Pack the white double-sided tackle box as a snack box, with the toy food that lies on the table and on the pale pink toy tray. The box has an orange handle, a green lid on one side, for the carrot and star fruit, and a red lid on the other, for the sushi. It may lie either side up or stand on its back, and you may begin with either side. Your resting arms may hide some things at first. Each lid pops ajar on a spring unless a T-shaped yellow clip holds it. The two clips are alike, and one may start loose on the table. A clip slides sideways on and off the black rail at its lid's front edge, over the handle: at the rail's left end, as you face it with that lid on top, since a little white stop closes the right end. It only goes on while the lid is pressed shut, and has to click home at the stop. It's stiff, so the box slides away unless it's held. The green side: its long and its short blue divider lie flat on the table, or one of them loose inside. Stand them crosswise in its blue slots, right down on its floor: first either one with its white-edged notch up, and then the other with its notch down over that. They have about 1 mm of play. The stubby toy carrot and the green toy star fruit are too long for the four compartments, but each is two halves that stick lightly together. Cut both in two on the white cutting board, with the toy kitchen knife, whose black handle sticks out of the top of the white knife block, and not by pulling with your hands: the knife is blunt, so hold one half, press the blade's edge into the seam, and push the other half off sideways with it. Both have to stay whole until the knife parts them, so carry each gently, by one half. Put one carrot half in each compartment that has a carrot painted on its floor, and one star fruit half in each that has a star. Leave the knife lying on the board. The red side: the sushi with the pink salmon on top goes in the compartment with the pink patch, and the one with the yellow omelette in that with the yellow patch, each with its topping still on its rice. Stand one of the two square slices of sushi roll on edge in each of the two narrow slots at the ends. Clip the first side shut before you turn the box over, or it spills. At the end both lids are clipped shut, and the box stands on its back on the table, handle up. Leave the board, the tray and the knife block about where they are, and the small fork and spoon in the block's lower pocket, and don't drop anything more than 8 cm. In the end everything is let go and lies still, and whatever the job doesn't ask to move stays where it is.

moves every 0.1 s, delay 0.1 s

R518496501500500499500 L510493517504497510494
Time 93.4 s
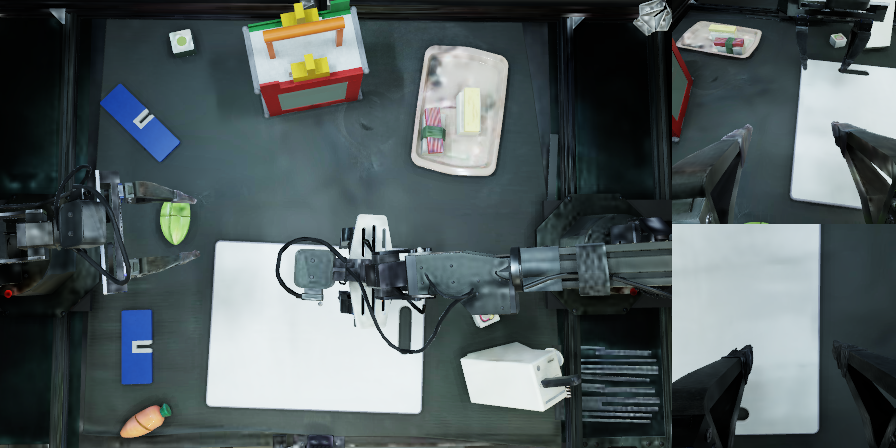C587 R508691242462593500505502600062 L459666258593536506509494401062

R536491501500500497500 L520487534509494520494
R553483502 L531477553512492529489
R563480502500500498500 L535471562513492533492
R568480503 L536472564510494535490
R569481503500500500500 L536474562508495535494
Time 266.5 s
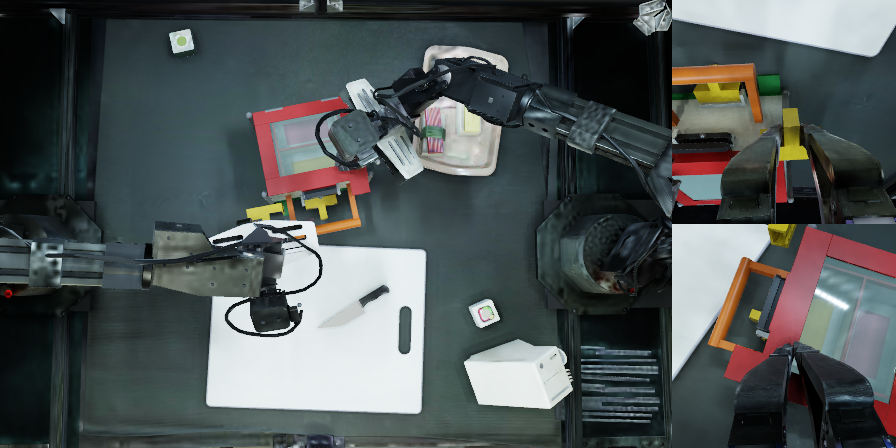C587 R508686281443575466449500586000 L479688258500597524401504486011

R502479481512498489507 L470486448498518491490
R503481465522496486506 L459501475499511495490
R503482457529495485500 L452513497499505499490
R506485456534496489509 L461533525501494505490
R509487458536497493508 L472546540502487510490
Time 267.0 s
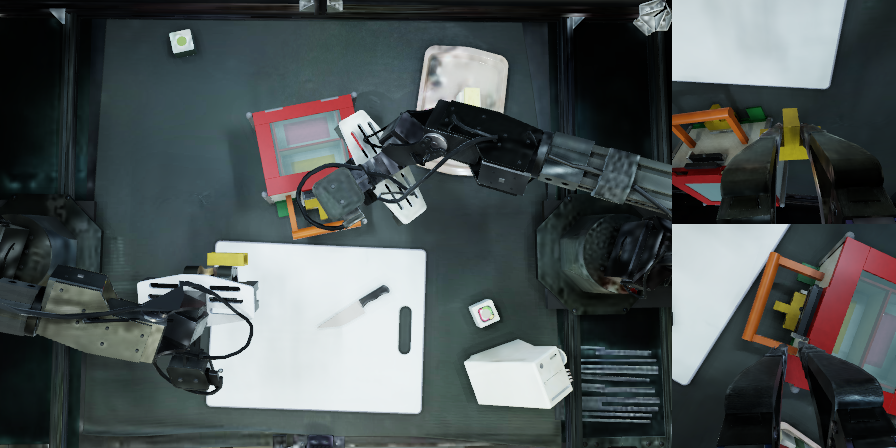C587 R510678268460591486447489584009 L464685243515597520401514504011

R516489465536498501510 L481554548502483512490
R521493469536498505507 L485558549501482513490
R522501485535498509508 L489553533501488510490
R522508498535498511505 L491548519501493507490
R515515518533499513506 L493537507501498505490
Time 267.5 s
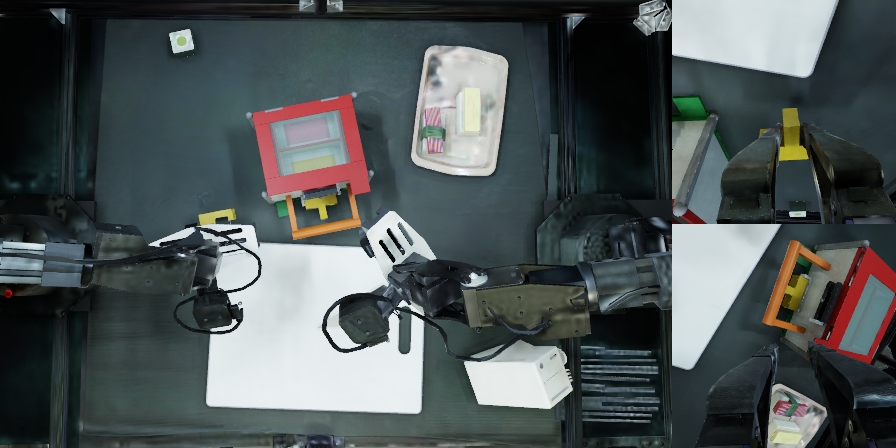C587 R518674253458584533449448569023 L459703260499597523401503483011

R509518531531500514500 L494529503500499504490
R505521538526499514500 L493519503500500503490
R504524539523498512500 L493513503500500503490
R503518526515497506500 L492510503500499503490
R502511515508498501500 L492510504500499504490
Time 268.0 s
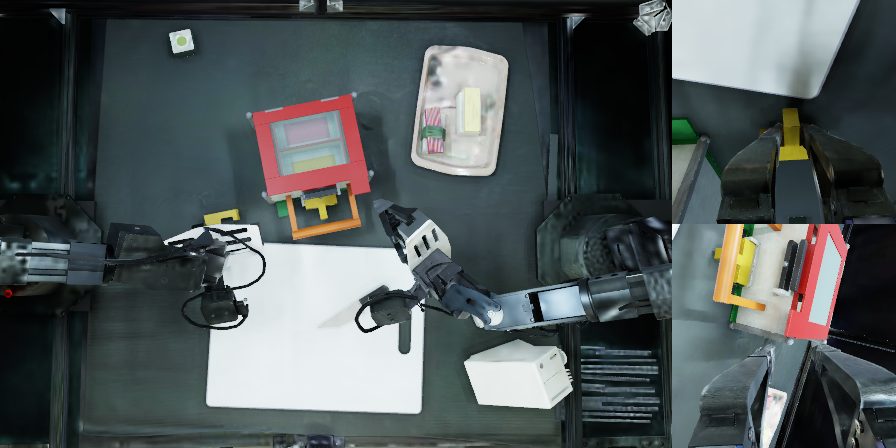C587 R522680265443555561467417544028 L459710260499597523401503483011

R501507506504499499500 L493509503500499504490
R500506503 L493509503500499503490
R502506503 L494507503
R502506503 L497504502
R501504503 L498502501
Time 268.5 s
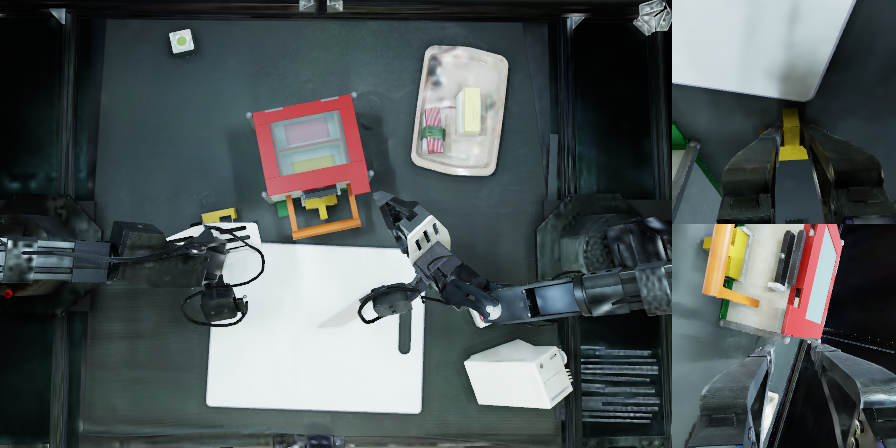C587 R522681267442552563467415540028 L458712261496597523402500482011

R500503501 L499502501
R501502501 L499501501
L498502501
L498502501
L498502501
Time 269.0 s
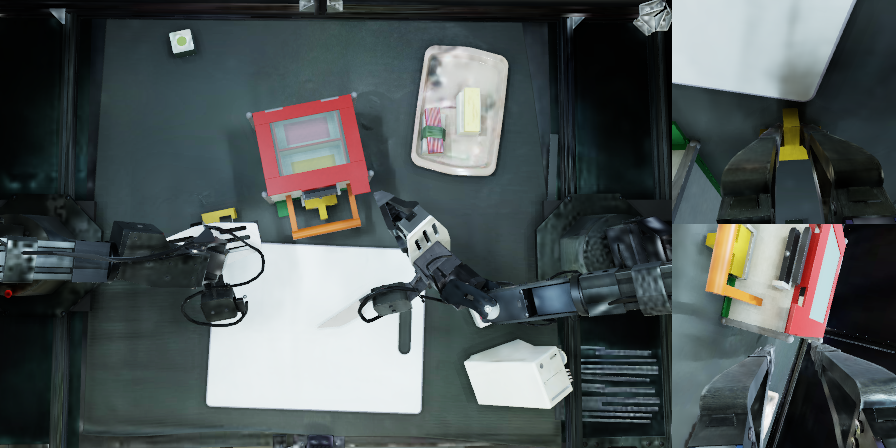C587 R522682268442552563466414539028 L458712261496597523402500482011

L498502501
R493506508 L498502501500500501519
R485512516 L498502501500500501519
R481515519 L499501501500500501515
R479512518
R484506509 L501499499
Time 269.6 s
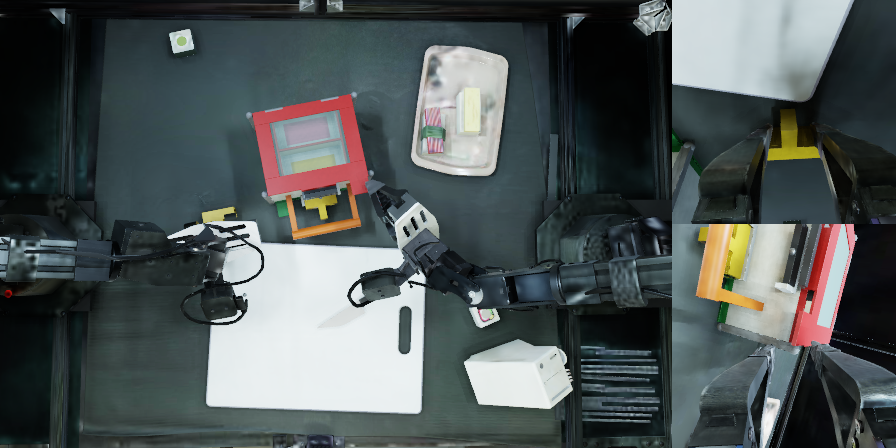C587 R519687273443552564466415539028 L457713262495597523402499482029

R490501503 L502498499
R493483502492500503493 L502484496
R494467503484501504493 L502469494
R494455510478503506494 L501463512502500496500
R493450513476504508500 L498467530503500495500
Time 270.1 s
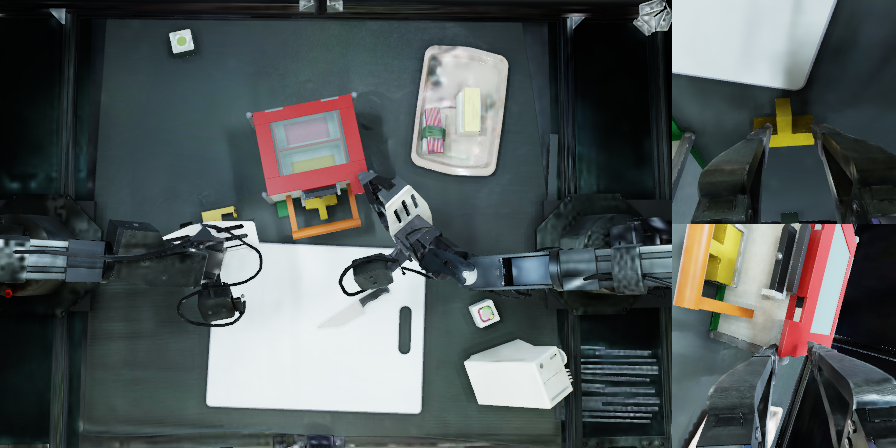C587 R517684276444559558465419548022 L456708262494597523402498482029

R492451518476506509500 L493474555505498494509
R490451521477507510500 L487480570506497494509
R488454525477508509500 L485485577507496496509
R488456528477508509500 L485489577508496497505
R487460533473508506500 L485494577508498500506
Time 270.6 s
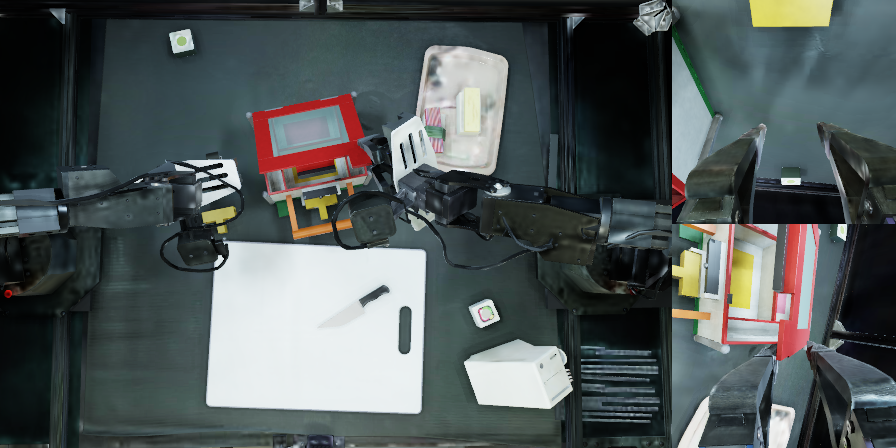C587 R515668285444572541475438574021 L453698287500595531402506480040

R487464536471507503500 L484498577508499502500
R486471538466506500500 L485503578508499504505
R486474538463503499500 L486506578507500505500
R485478541465502499500 L489507571506502505500
R485481542468501499500 L491506565505502504500
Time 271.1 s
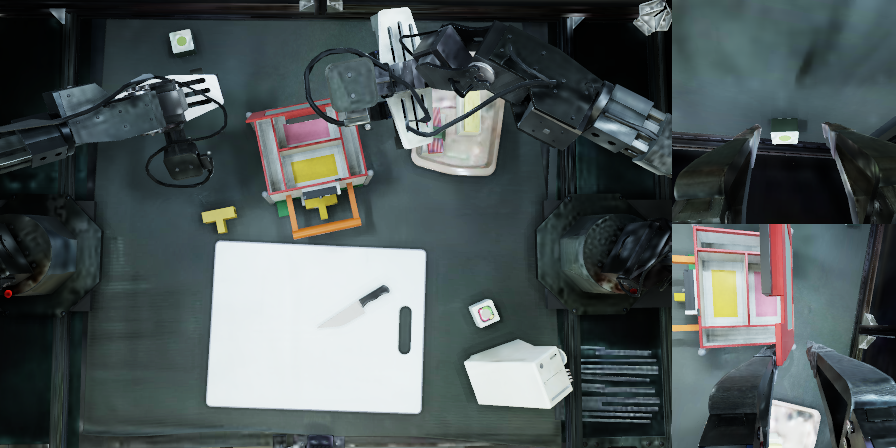C587 R512659302449586508482480596020 L444700320493591540402502479048

R485486540477499500500 L496503541504501502500
R487490538485498502500 L501499520
R488494533493498503500 L505496506
R489494529498498504500 L506496503
R491492517501498504500 L506496502
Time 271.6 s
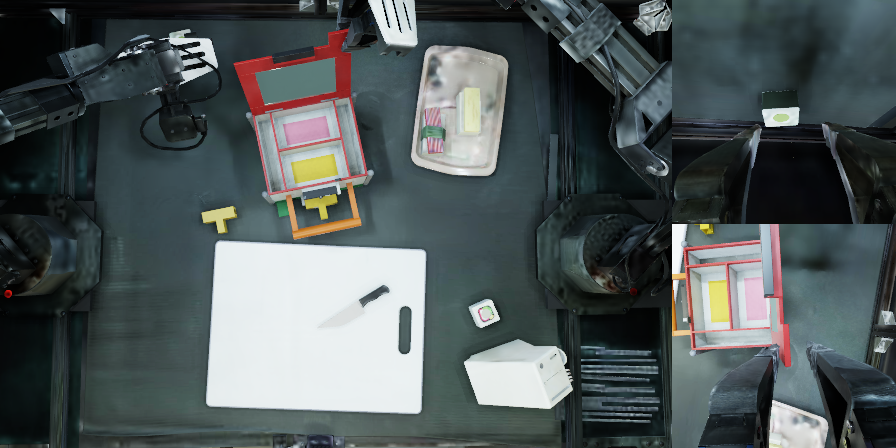C587 R509659319453587483484511598020 L441702333490590543402499480048

R494489507501499504500 L506496503
R494487501502498504500 L504497501
R494487499502498504500 L503498500
R494488498502498504500 L502499500
R495487499502499505500
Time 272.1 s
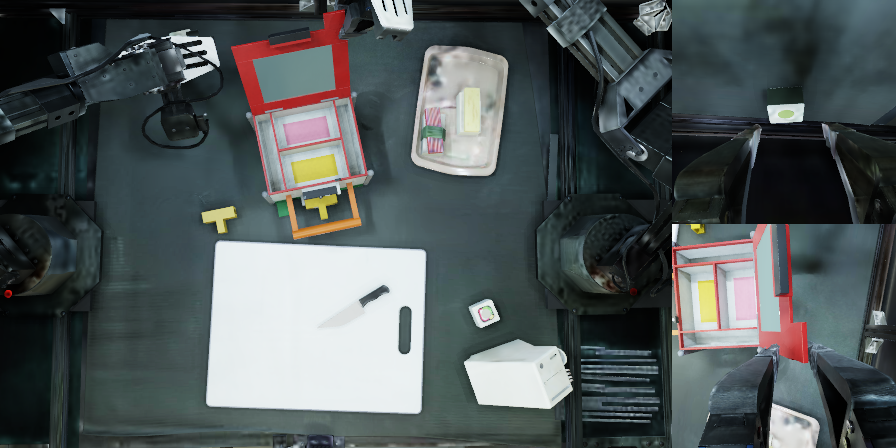C587 R508660323453586482483511598020 L442701334491589544402500480048

R495489499502499504500
R497491499501499503500
R499492499
R500494499
R500496499
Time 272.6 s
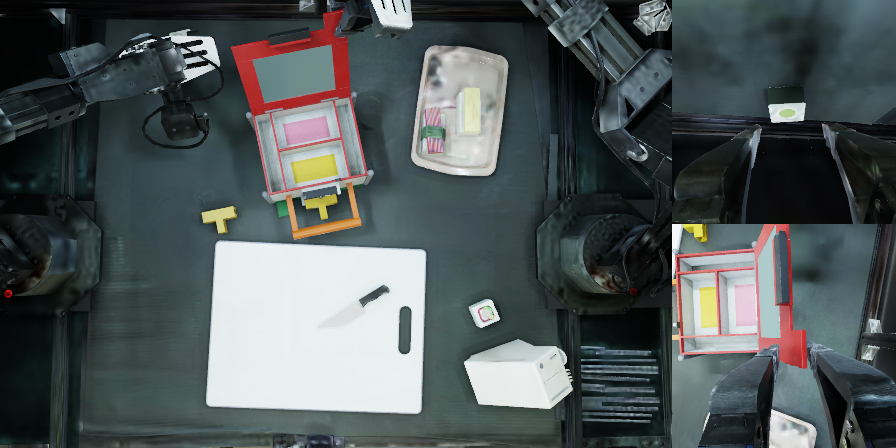C587 R507658323450585482482510598020 L443701334491589544402500480048

R501498499
hold
hold
hold
hold
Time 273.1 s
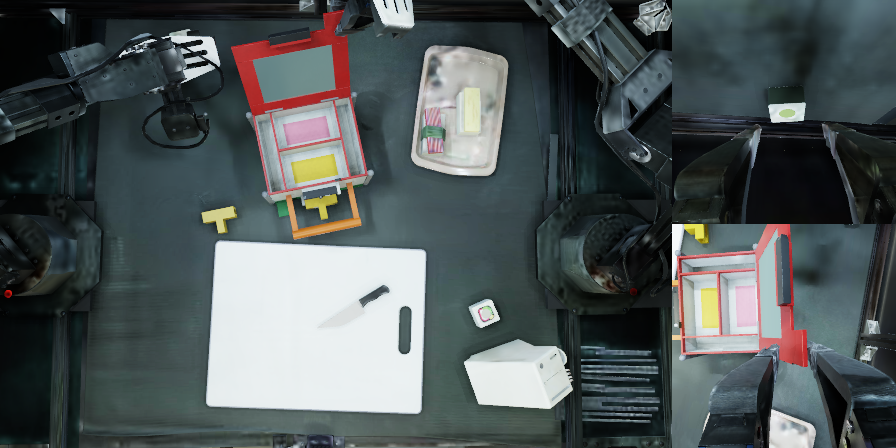C587 R507657323450585483482509598020 L443701334491589544402500480048

hold
R505492502 L499511506
R510484504 L499522512500499500500
R514477505500500500506 L497527514
R515474506501501500506 L494525514
R511483505 L494519512
R505492502 L495515509
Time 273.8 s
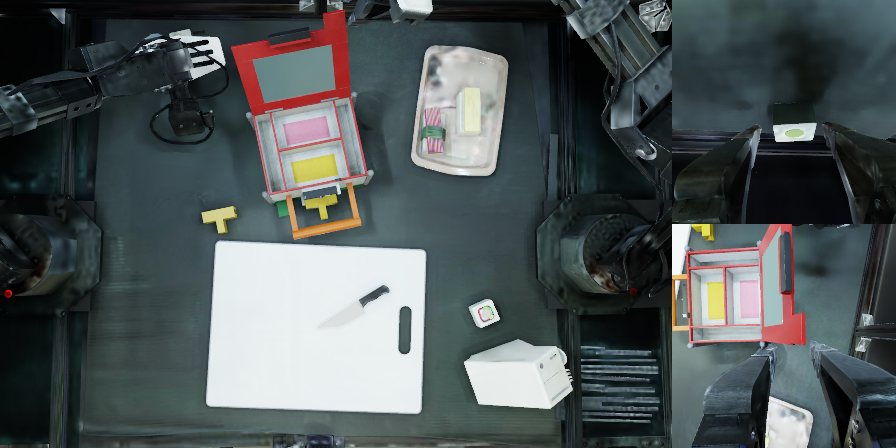C587 R511650324450585483481509598025 L443709338491589544402500481048

R502498501 L495509506
L496504504
L496502502
L496502502
L497501501
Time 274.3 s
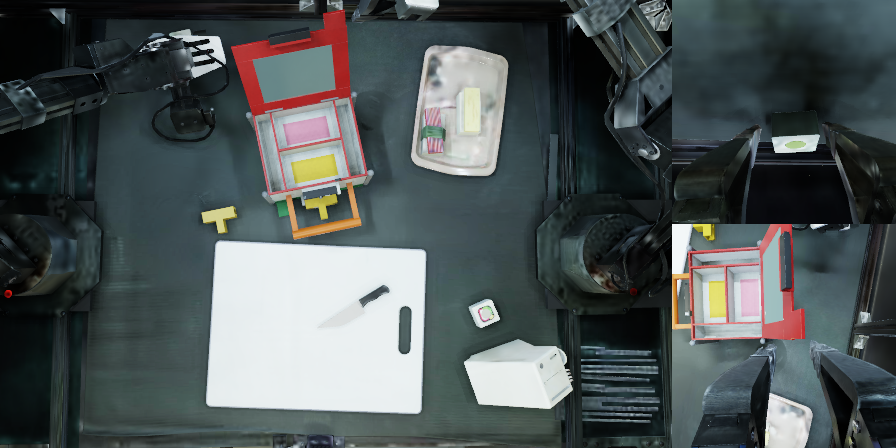C587 R512649324450585483481509598025 L443712339491589544402500481048

L498500501
L499500500499500500479
L499500500499500500479
L499500500500500501487
L500500500500500501491
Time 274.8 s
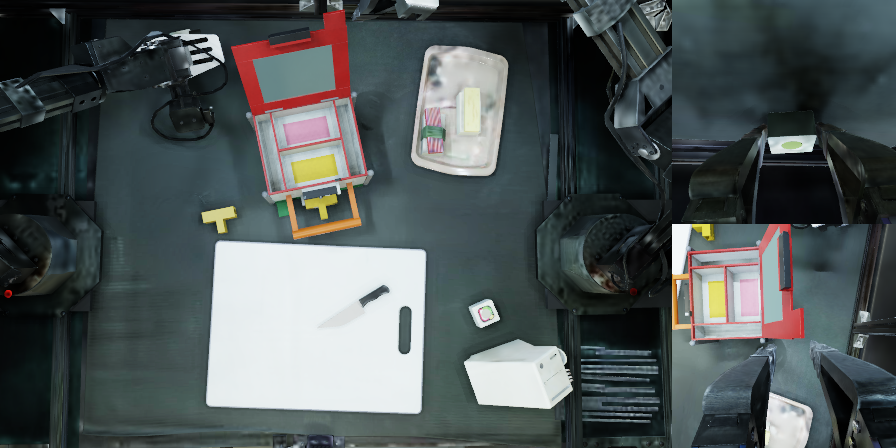C587 R512649324450585483481509598025 L442712340491589544402500480036

L500500500500500500491
L502500499500500500491
L501500499
hold
hold
hold
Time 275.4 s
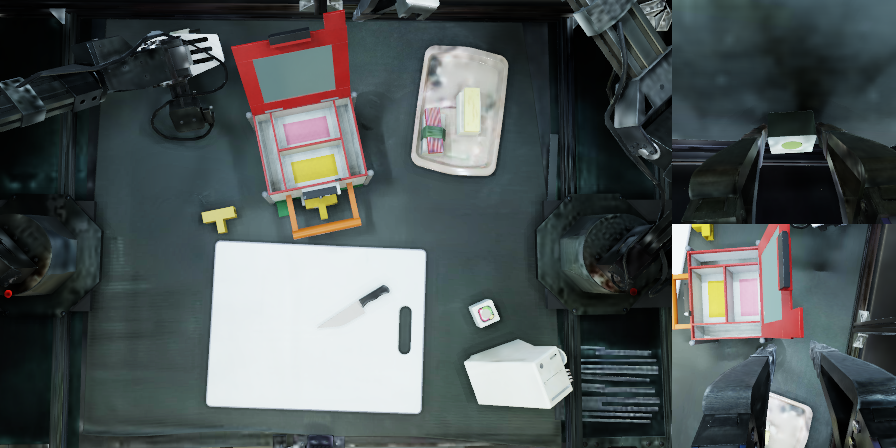C587 R512648324450585483482508598025 L442712340490589544402500479036

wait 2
R519496495507495499505 L500485499500500499490
R540493490515489498505 L500469499501500498490
R558493484523484497508 L497453490505493484490
R566498483527481496506 L494447480508486471490
R562517483525478492508 L490448470508481460490
R556534485522476488506 L485451466507478455490
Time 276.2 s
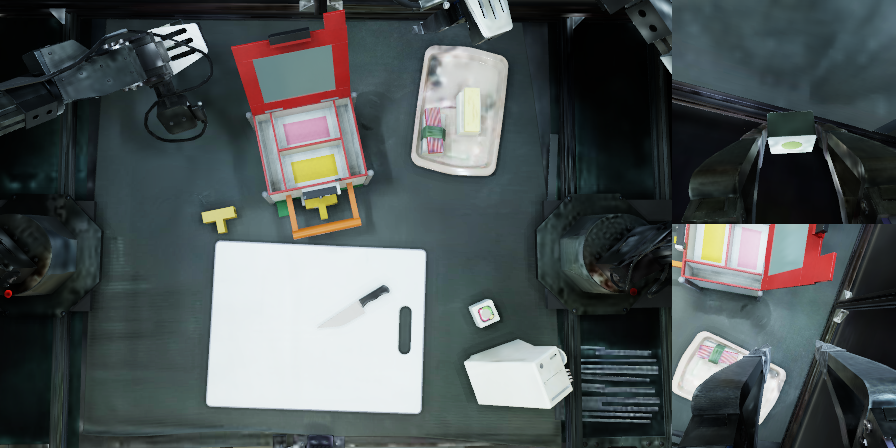C587 R534645318455589501457477587037 L441695334509586550410529467036

R548554486517473484507 L491456462504480451490
R544566487513471482505 L498462458502483449490
R541575488509468480506 L509471451496487449490
R539578489507467479500 L517479446491491449490
R539580488504465478506 L530488439482497450490
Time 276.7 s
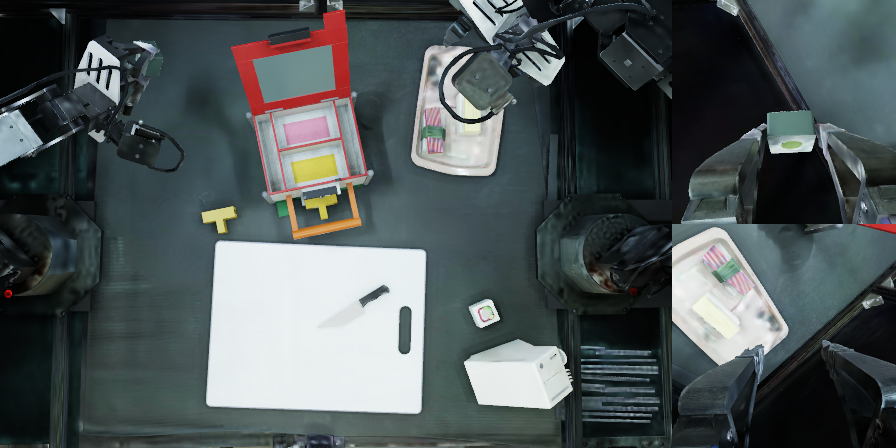C587 R550666313473596506421474555045 L440678317550564558460577450036

R539579488502463478505 L539494435476502452490
R536574487499465480506 L545500435468505457490
R533568487497468481500 L548501439464507462490
R522545490497481487500 L553503451460507468490
R512526491497491493500 L558503461456505471490
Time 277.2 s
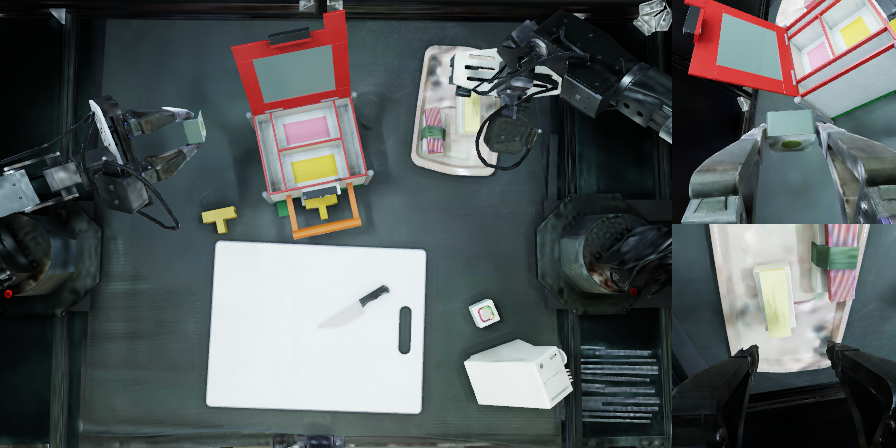C587 R564693310496600503400495509053 L459674291586536535510556418036

R506514492497496496500 L557504482459502476490
R505512493497497496500 L556501496465499479490
R505511493497498496500 L536510503478498486490
R505511493497498497500 L519517503489499492490
R503508494497498497500 L507512501496500497490
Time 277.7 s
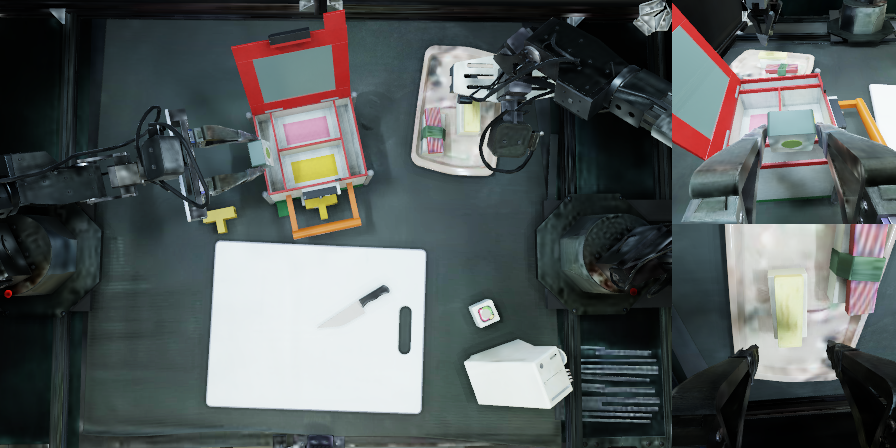C587 R566696309499600502400498505053 L480678284596522518518503402036

R502505496 L503504501
R500502498 L502500501
hold
hold
hold
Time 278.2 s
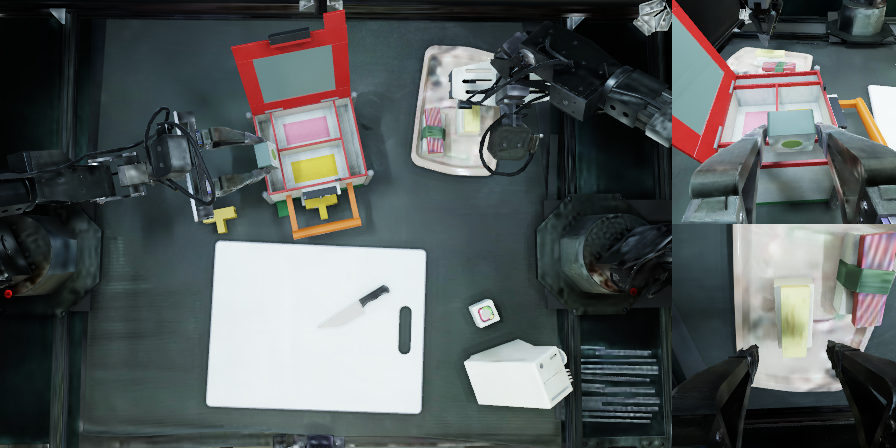C587 R566698308501600500400501503053 L481680284596521518518501402036

hold
hold
hold
R498511502500499500500 L500504501
R495522502501498501500 L501507501
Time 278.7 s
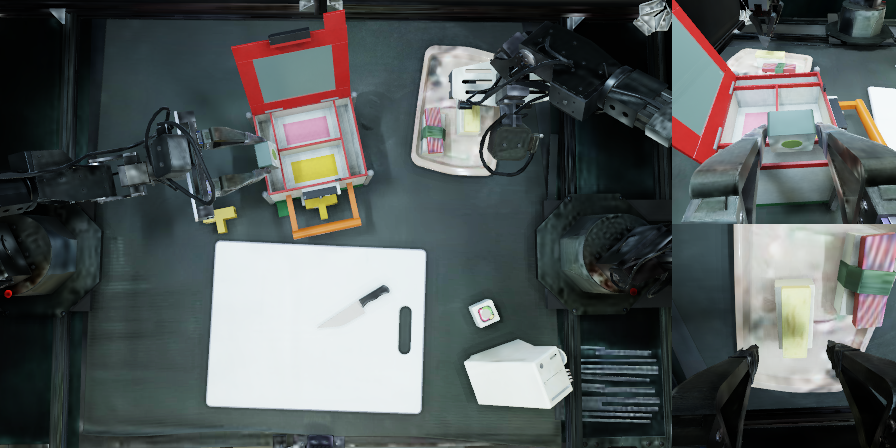C587 R566698308501600500400501503053 L481680285596520518518500402036

R497528502 L500510500
R499529500 L500510500
R500523499 L499507500
R501518499 L498504499
R501510498 L496503499
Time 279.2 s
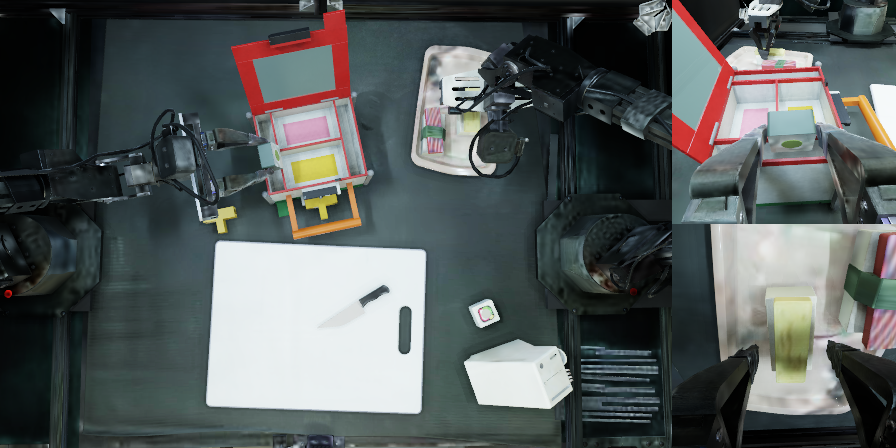C587 R565708309500600501400500502053 L482683285596520518518500402036

R501505498 L494502499
R501502498 L493503498
R501501498 L492503498
R501502498 L493502499
R501501498 L494502499500500502490
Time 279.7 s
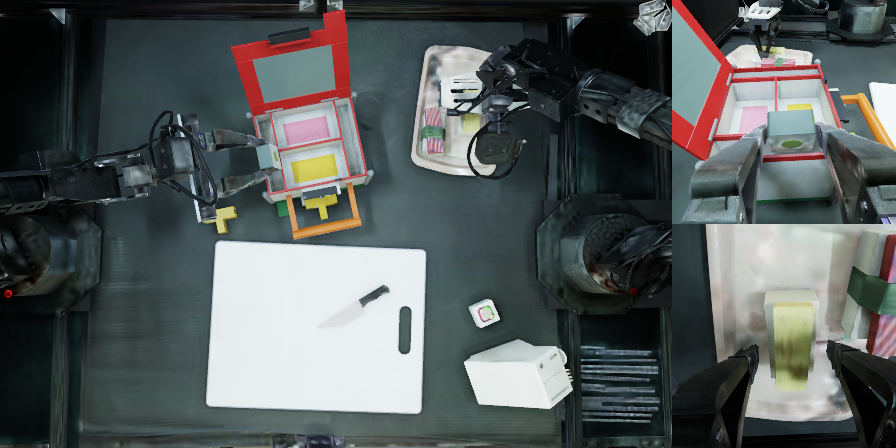C587 R565710309500600501400500501053 L481683284596520518518500402036

R501501498499499499475 L495503499500500503490
R501501499499500499475 L496505499500500504490
R500500499500500500485 L497505499499500505490
R500499501500500500493 L498505500499500505490
R500499501500500500493 L500506500499500507490
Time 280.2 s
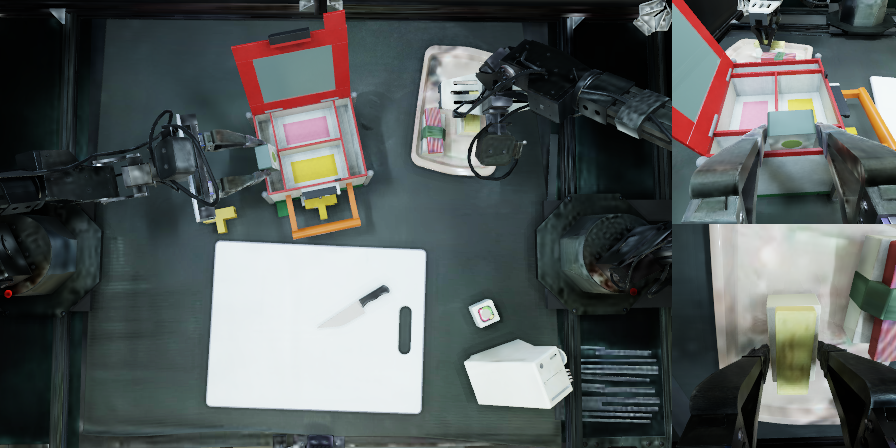C587 R565710309501600501400501501036 L481684285596524517518501402036

R500499501500500500493 L500506500498500509490
L501505499498500509490
L501505499498500509490
L502505499498500509490
L502503500499500509490
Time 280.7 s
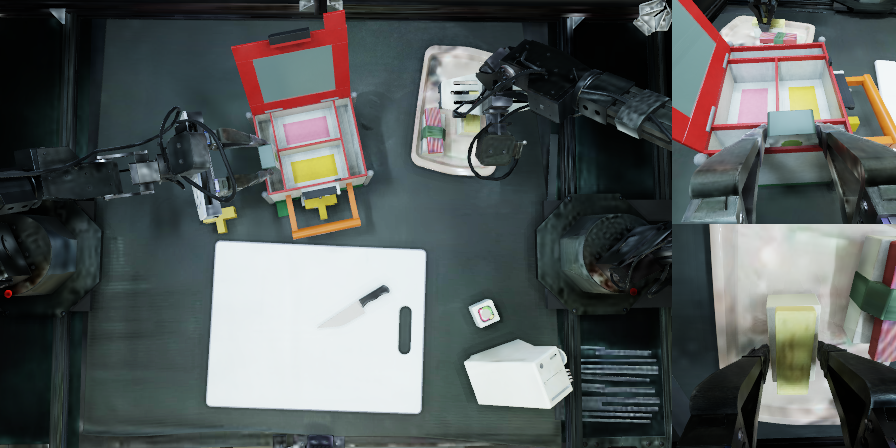C587 R565710308501600500400501501036 L481687285591537517518500402036

L501500499500500506490
L500498499
L501497498
L501496499
L501496499
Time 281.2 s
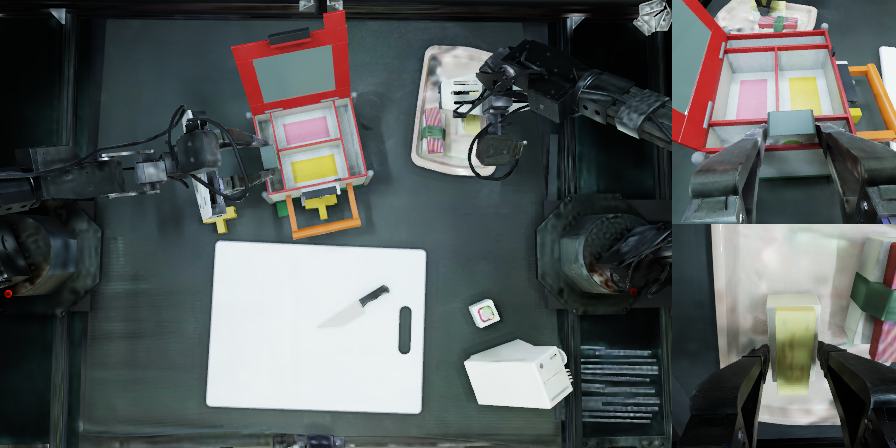C587 R565710308501600500400501501036 L481688285589542517518501402036

L501497499
L501497499
hold
hold
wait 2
R499485501 L500500500500500500514
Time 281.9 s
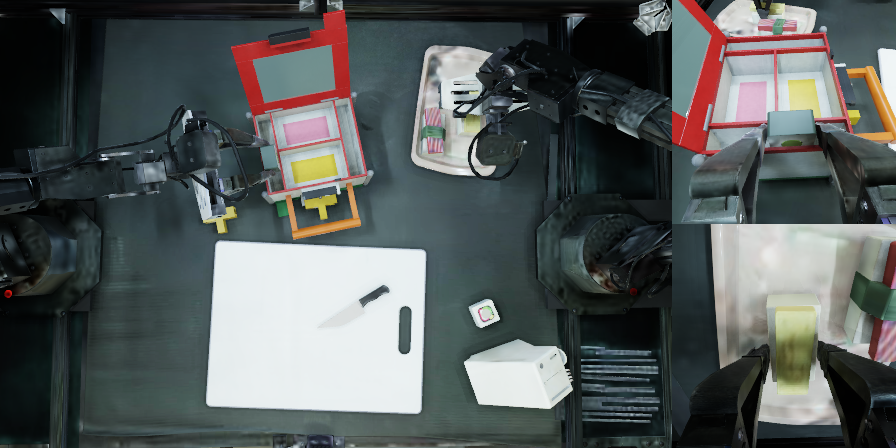C587 R565710308501600500400501501036 L482687285589542517518501402036

R499470500501501501490 L500499500500500500512
R493449498504512504490 L500500500500500500509
R486436495506522507490
R477430491506528510490
R472430488506530512490
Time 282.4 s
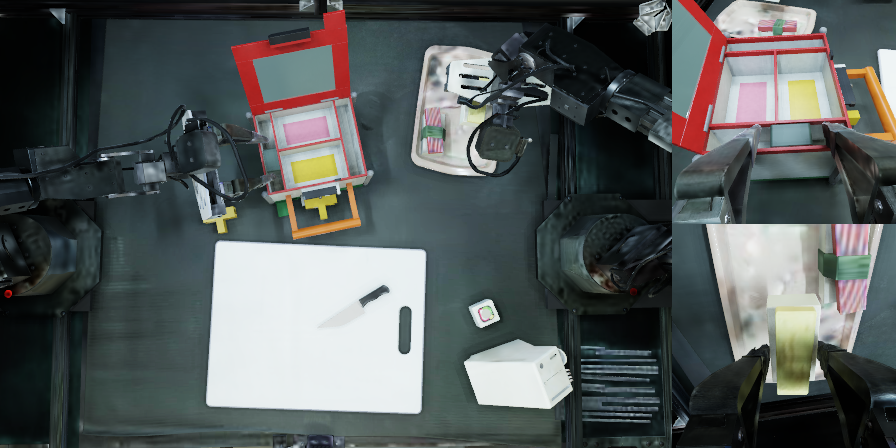C587 R563693308497600505402496519036 L482687285589542517518501402047

R462440485503530510490 L493490498
R454451481499528509490 L487479497
R444467476495525505490 L481474497
R438479473493524502490 L477475498
R431489471492524500490 L482487500
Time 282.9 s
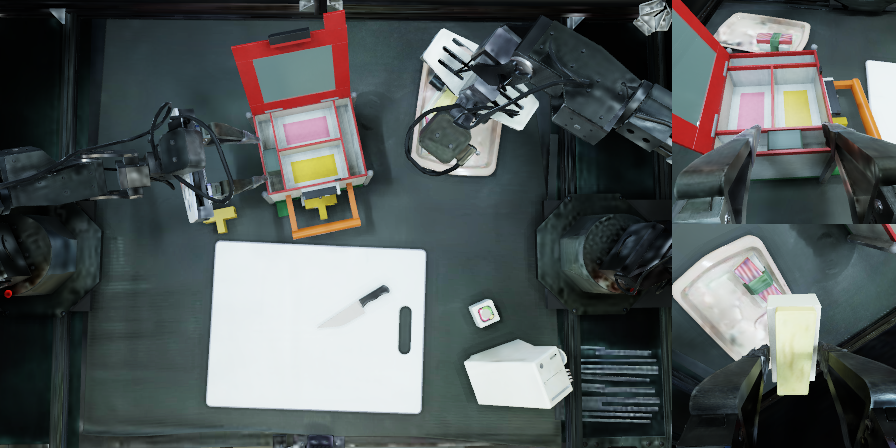C587 R544671302489599510423486562036 L479678283590540516518499402048

R427494469493524499490 L489498502
R426499469494525499490 L494506502
R426501469494527499490 L496507502
R431512470495530497490 L496507503
R436520472495531495490 L496506502
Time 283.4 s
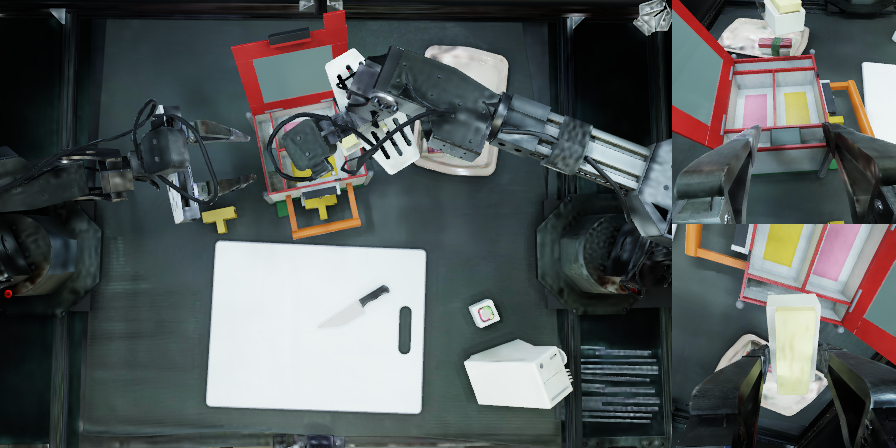C587 R513671290495600503456495590036 L476675283590540516517501401048

R456526479497523496490 L496506502
R473527487498514498490 L498504501
R487515494500506500490 L499502501
R493503498500503501490 L499502500
R495495498
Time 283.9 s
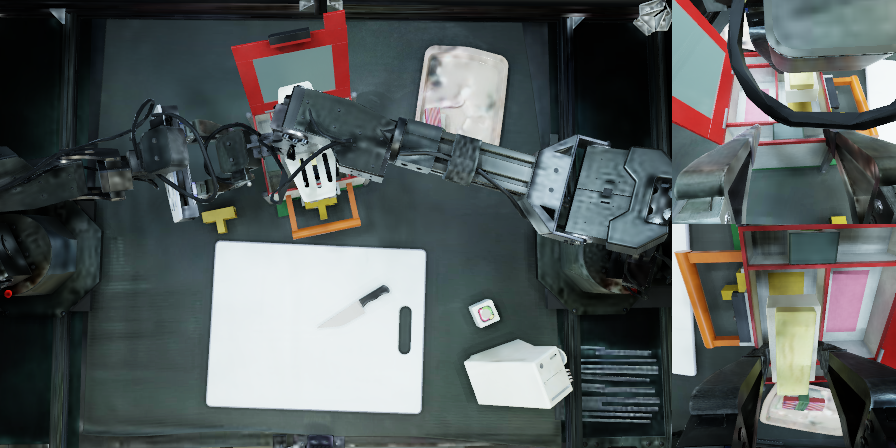C587 R499683284503600500481501598036 L475676283589541517518501402048

R497495497
R498494498
R498494498
R498494498
R498495498
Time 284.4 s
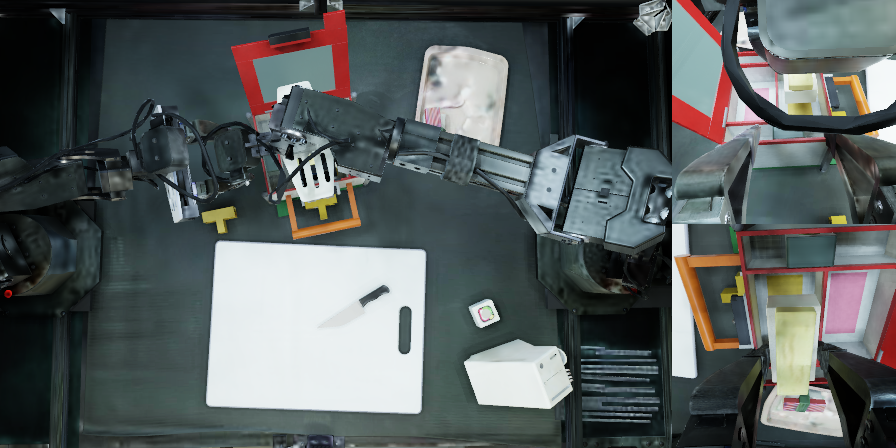C587 R499683284503600500482501598036 L475676283589542517518501402048

R499495498
R499495499
R499496500
R499497500
R500498500
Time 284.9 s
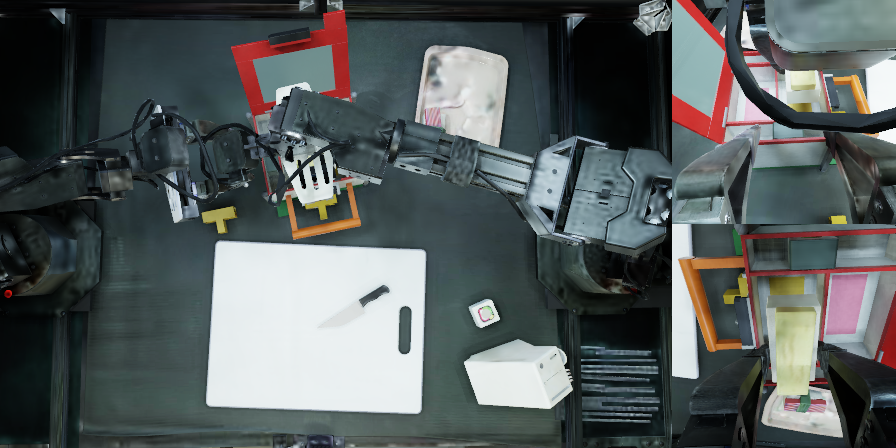C587 R499682283502600500482501598036 L475676283589542517518501402048

hold
hold
hold
hold
L483497494498502500500
L465493487495503499500
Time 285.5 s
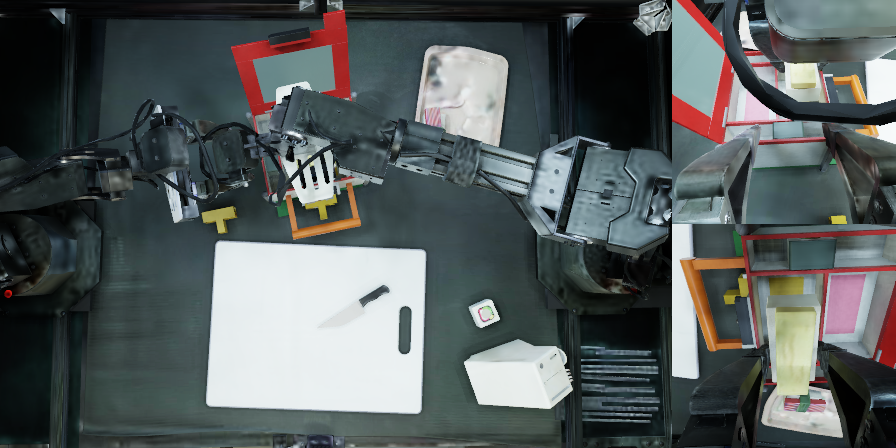C587 R498681283501600500482500598036 L474676283589542516518500402048

R500508500 L451489483498502499500
R500515499 L445489481
R501521499 L446493479505501502500
R501522498 L447494482508499502500
R502522499 L467498489507500502500
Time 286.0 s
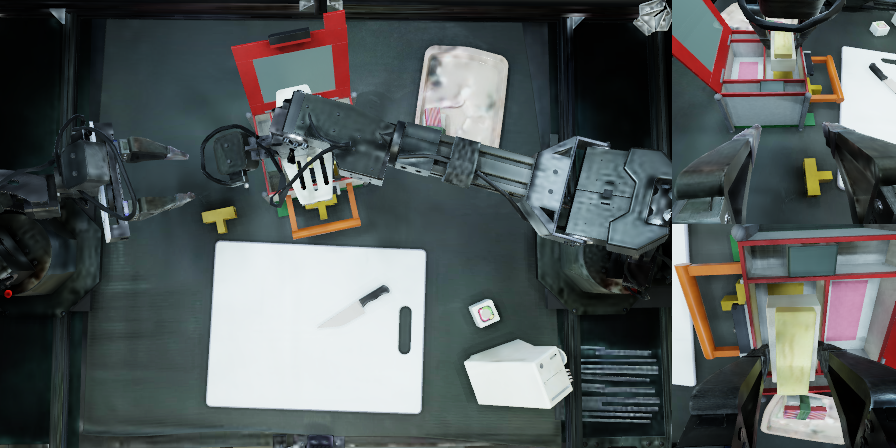C587 R498685283500600500482500598036 L453671275590541514518495402048

R503520499 L485502496505500503500
R503516499 L496503500
R503512499
R503511499
R503509499
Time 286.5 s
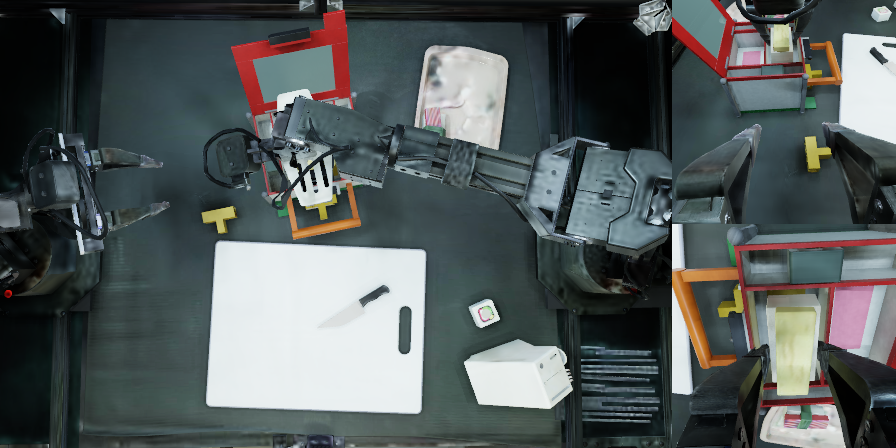C587 R498688283499600500482499598036 L447671273589542517518501402048

R503510499
R503508500
R502506500
R501504500
R501503500
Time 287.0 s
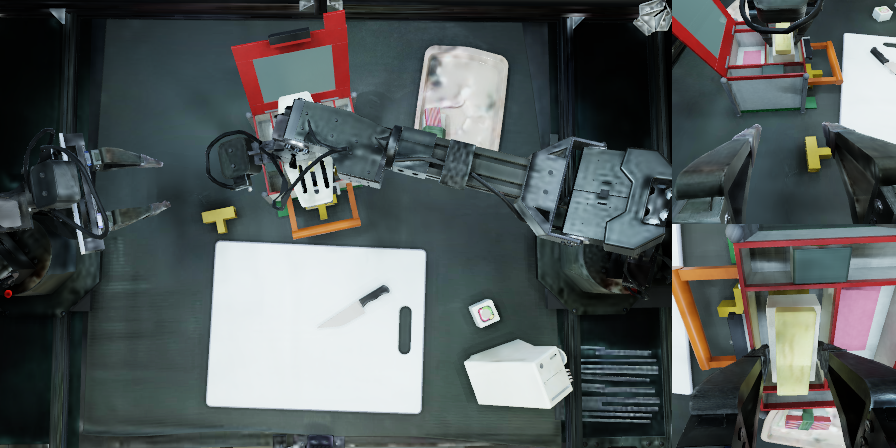C587 R498690283501600500482500598036 L447672273589542517518501402048

hold
hold
hold
R500500500500500501514
R499500500500499501507
hold
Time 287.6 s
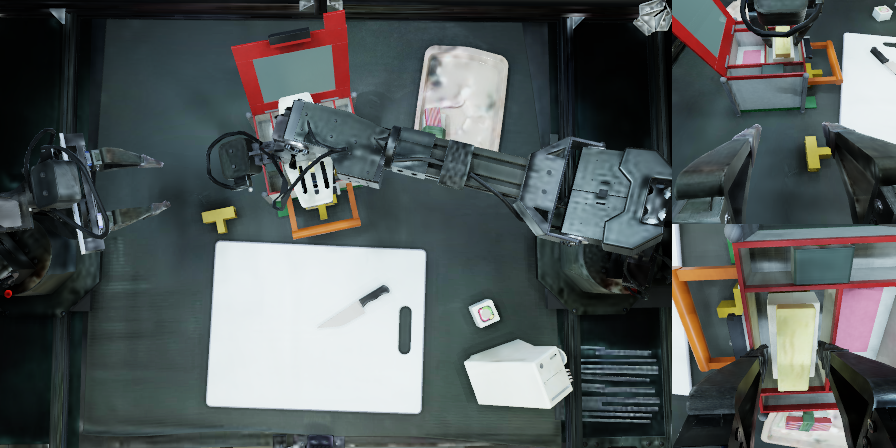C587 R498691283501600500482501598039 L447672273589542517518501402048

hold
hold
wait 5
R501485501500500500500
R501470501
R513464506501512501500
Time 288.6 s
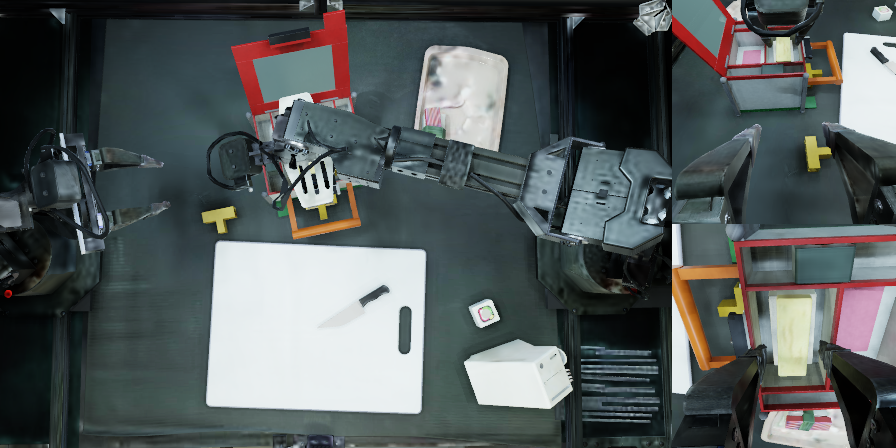C587 R499689283502600499482501598041 L447672273589542517518501402048

R524462509501522503500
R542469517501538505505
R556478523501549506505
R561491526500554506506
R560501523500555505500
